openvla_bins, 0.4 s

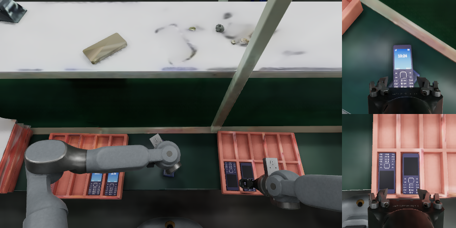R 333 298 879, 0 29 96, 100 3 -1, 71. L -21 199 985, -2 19 98, 84 -53 12, 70. Camera 1024, 1 -47 -88

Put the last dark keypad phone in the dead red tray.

128 128 128 128 128 128 177 130 129 128 127 128 126 177
